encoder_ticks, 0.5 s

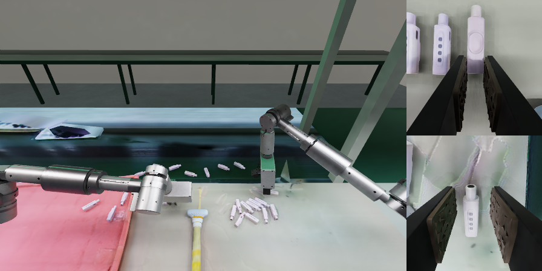R joints 154 -80 -116 -64 47 113 -38, 595 -244 24, -4 -16 -99, 98 -21 0, 27. L joints 27 82 -23 -100 -38 89 -95, 531 113 27, 43 1 -90, 0 -100 -1, 13. Torso joints 85. Base. Camera 78 1 615, 83 0 -55, 1 -100 0
3801,1142,734,1324,2587,3334,1610,27,2360,2978,1787,907,1620,3064,970,13,85,0,0,2048

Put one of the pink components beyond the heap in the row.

3785,1123,759,1331,2547,3332,1593,17,2367,2981,1795,913,1628,3055,968,12,85,0,0,2048
